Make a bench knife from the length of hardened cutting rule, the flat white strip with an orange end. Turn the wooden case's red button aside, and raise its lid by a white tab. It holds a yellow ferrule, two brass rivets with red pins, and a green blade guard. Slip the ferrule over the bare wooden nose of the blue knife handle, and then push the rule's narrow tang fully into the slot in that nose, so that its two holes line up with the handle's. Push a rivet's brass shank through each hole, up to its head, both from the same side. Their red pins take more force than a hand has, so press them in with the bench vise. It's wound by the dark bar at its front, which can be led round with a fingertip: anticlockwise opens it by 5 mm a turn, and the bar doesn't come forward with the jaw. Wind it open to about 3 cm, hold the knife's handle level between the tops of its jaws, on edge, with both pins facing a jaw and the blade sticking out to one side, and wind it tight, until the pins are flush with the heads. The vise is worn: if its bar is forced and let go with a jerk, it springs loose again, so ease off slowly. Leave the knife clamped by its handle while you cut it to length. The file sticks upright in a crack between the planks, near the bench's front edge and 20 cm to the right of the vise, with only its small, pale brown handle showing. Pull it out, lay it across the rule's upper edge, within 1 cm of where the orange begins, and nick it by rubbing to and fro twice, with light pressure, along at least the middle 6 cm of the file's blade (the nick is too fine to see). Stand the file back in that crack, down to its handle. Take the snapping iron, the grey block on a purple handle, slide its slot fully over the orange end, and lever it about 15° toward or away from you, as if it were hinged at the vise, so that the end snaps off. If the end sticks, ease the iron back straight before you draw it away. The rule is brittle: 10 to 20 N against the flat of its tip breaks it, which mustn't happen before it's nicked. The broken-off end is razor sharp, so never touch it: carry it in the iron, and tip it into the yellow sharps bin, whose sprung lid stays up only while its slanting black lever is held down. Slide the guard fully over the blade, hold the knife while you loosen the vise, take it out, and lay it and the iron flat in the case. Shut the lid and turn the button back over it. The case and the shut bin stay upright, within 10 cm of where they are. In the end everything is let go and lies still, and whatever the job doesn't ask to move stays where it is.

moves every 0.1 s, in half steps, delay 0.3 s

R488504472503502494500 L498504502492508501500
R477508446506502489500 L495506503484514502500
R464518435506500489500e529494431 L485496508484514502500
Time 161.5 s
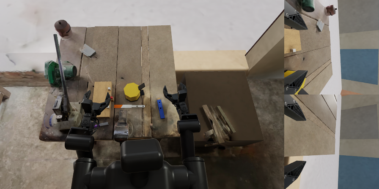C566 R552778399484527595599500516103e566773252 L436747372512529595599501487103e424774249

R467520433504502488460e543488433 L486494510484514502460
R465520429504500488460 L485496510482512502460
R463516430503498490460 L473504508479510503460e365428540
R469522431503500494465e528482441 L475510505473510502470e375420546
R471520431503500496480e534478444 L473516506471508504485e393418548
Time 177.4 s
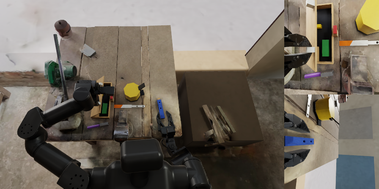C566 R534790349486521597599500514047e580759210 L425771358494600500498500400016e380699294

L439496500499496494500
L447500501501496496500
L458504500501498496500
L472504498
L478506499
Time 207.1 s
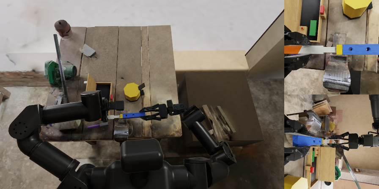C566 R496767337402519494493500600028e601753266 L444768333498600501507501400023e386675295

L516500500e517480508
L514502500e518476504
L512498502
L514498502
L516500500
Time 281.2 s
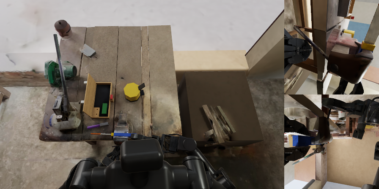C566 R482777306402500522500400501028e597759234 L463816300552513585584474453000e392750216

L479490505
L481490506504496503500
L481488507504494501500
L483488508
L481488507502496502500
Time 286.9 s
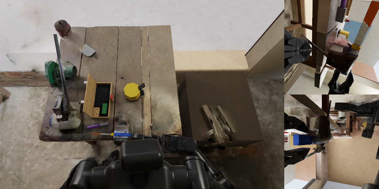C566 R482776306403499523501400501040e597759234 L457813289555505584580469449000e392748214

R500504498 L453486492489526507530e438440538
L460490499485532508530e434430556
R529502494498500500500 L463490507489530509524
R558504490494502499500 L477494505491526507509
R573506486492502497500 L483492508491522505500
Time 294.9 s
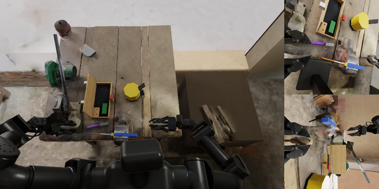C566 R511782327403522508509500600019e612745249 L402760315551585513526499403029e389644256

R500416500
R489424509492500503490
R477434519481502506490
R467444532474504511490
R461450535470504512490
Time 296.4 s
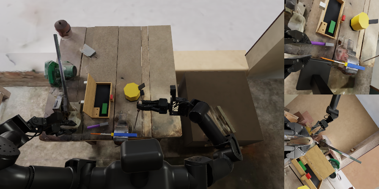C566 R491739344400504508509561579019e605746274 L402760315551585513526499403029e389644256

R437506518468502500490e443524537
R434524509468500496490e443522533
R451516503478500497490
R456526498483498494490
R448536495479498491490
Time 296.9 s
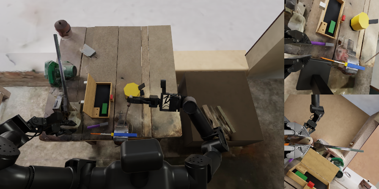C566 R477737351401504510508583555019e593751285 L402760315551585513526499403029e389644256

R441544490477496489490
R463526493487498494490
R464526495487498494490
R454538498481498489490
R441544492479498489490
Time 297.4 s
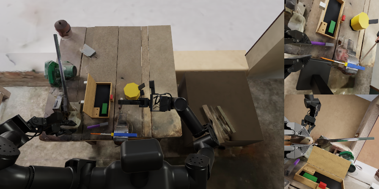C566 R465746350401512507514591539019e583753290 L402760315551585513526499403029e389644256

R462524495487498494490
R463526493487498494490
R454538498481498489490
R445542490479496489490
R462526495487498492490
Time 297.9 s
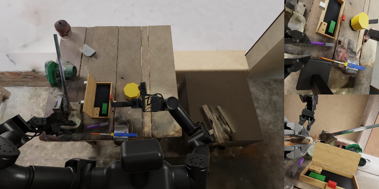C566 R454754349402520503520595526019e576754293 L402760315551585513526499403029e389644256

R470520496491500495490
R472522498489500494490
R472522496489498494490
R476516499493500495490e492486517
R482512500494500497490e500484516
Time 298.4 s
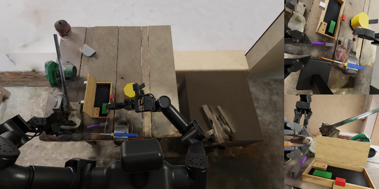C566 R444762347404528498527595513019e568754297 L402760315551585513526499403029e389644256

R486512496496498497490
R490510501494500497490
R488508498494500497490
R488508498
R488508498496500497490e500486514
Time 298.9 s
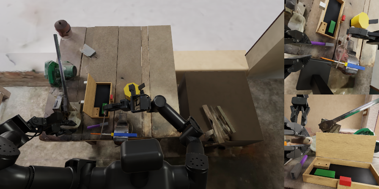C566 R440766347405531496530595507019e565752300 L402760315551585513526499403029e389644256

R492506499e506482515
R500504502
hold
hold
hold
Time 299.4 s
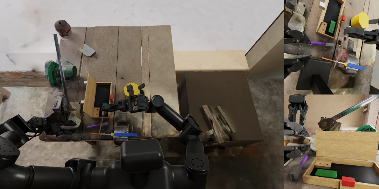C566 R437768346405532495532595504019e564750302 L402760315551585513526499403029e389644256

hold
R500506500
R500512498
R500514498502502498490
R500516498
R499514496e510496501
R501514496e509492505
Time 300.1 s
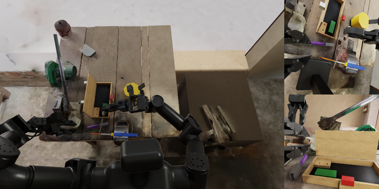C566 R437769347405532495532595504019e564750302 L402760315551585513526499403029e389644256

R502512498
R500508500
R500508500
R500510500
R498512498
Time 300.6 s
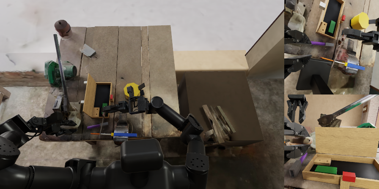C566 R437772346406533496532595504019e566749302 L402760315551585513526499403029e389644256

R500514498
R500514498e507492507
R500516498e509490507
R502518498
R502514498
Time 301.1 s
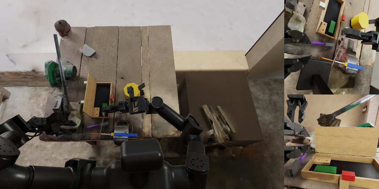C566 R437773346405531496531595504019e565749302 L402760315551585513526499403029e389644256

R504512501
R500500500500500500490
hold
hold
hold
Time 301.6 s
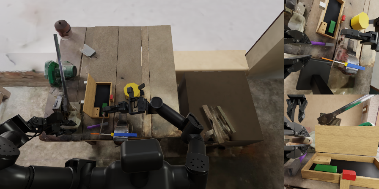C566 R437774346405531496531595504019e566748303 L402760315551585513526499403029e389644256

R502508500
R506516503502500498490
R502516482
R497514461
R495512447
R495512445
R495510447
R495510447
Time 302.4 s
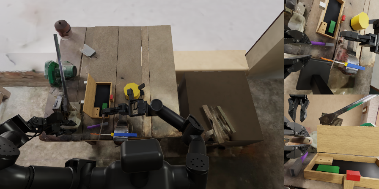C566 R436774342405531497531595505019e568750301 L402760315551585513526499403029e389644256

R493508445
R493508445
R498508484
R505508525
R509506550
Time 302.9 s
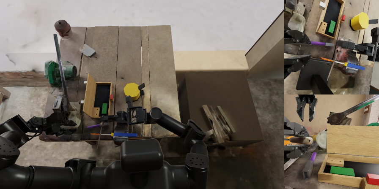C566 R434775330405532497531595505019e570755295 L402760315551585513526499403029e389644256

R513506556
R512506558
R510508558
R510508558
R513508556
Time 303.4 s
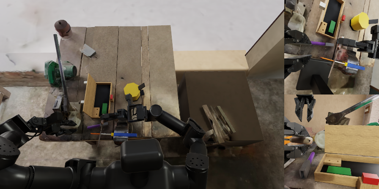C566 R435775336405531495530595505019e569753298 L402760315551585513526499403029e389644256

R508508517
R501510478
R494510453
R493510445
R495510445e519514478
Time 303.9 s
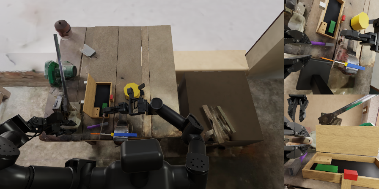C566 R436774344405531496531595505019e567749302 L402760315551585513526499403029e389644256

R495510445e519514480
R493508445
R493508445
R500506484
R505506523
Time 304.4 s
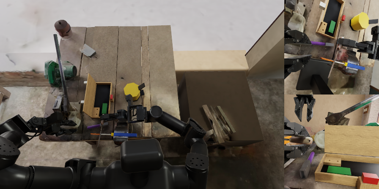C566 R435775333405531497531595505019e571753297 L402760315551585513526499403029e389644256

R509506550
R510506558
R511506554
R510506546
R507508537
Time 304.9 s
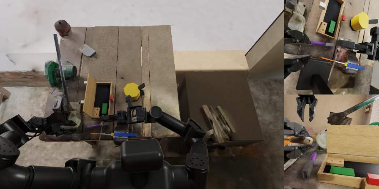C566 R435775333405531495531595505019e570753297 L402760315551585513526499403029e389644256

R505508523
R506508519
R506508519
R505508521
R506508519
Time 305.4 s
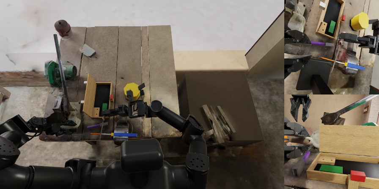C566 R436775341405531496531595505019e568750301 L402760315551585513526499403029e389644256

R507508519
R505508521
R504508517
R505508509
R504508503e507492505
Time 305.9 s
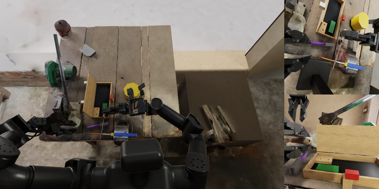C566 R437775345405531496531595505019e567748303 L402760315551585513526499403029e389644256

R504508503e507492505
R504508503
R504508503
R504508503
R504508503
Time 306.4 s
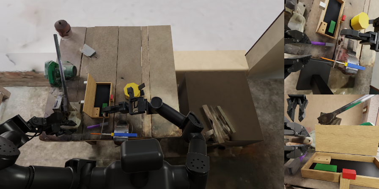C566 R437775346405531496531595505019e567746304 L402760315551585513526499403029e389644256

R502508502
R496502501
R490494503
R488500502
R486506500
R489506478
R492504458
R492504442
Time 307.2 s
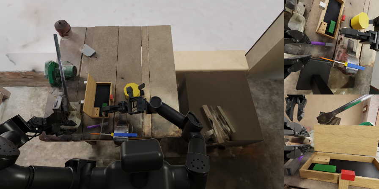C566 R435775347405532496532595505019e566746304 L402760315551585513526499403029e389644256

R494502441
R494502441
R494502443
R494502441
R494502441
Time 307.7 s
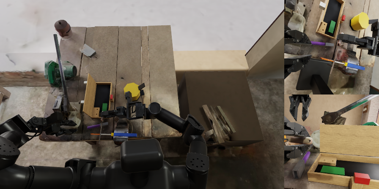C566 R434775338405532497532595505019e569750300 L402760315551585513526499403029e389644256

R497502479
R501500520
R504500545
R505500555
R504500557
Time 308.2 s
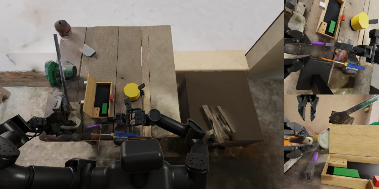C566 R433776329405532496532595505019e571753296 L402760315551585513526499403029e389644256

R507500555
R507500555
R505498555
R500498514
R496498473
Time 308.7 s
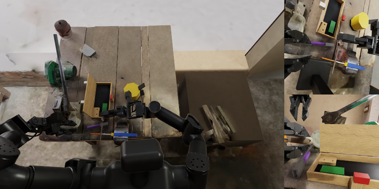C566 R434776341405532495531595505019e567749302 L402760315551585513526499403029e389644256

R493500447
R494500443
R494498443
R494498443
R494498443
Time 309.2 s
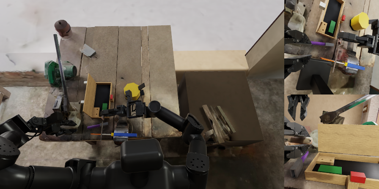C566 R434776340405532497532595505019e568749301 L402760315551585513526499403029e389644256

R494498443
R496500483
R499500522
R504498547
R505498553
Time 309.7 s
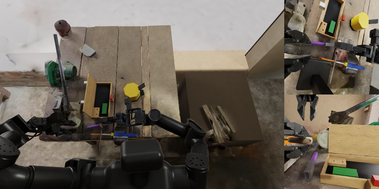C566 R433776329405532497532595505019e571753296 L402760315551585513526499403029e389644256

R505498551
R504496543
R503496535
R499496520
R500496516
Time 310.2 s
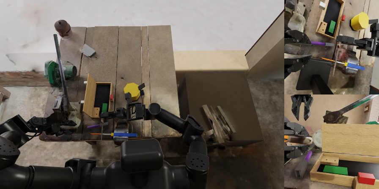C566 R434776338405532496532595505019e568750301 L402760315551585513526499403029e389644256

R500496516
R500496518e498484514
R500496516e500484514
R500496514
R500496514
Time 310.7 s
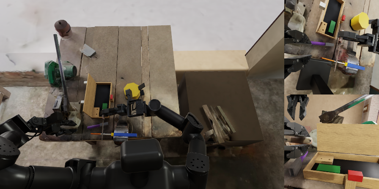C566 R434776343405532496532595505019e567748303 L402760315551585513526499403029e389644256

R497496508
R497496504
R496496497
R496496497
R497496495
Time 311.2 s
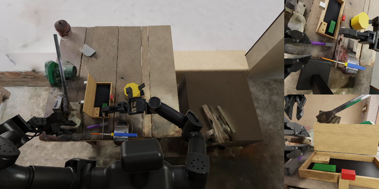C566 R435776347405533497532594505019e566745306 L402760315551585513526499403029e389644256

R496496497
R497496495
R496496497
R497496495
R508468499504500501490
R518440500508500503490
R522422505511502506490
R535432509517502506490
R549440509521500509490
R559448512523502509490
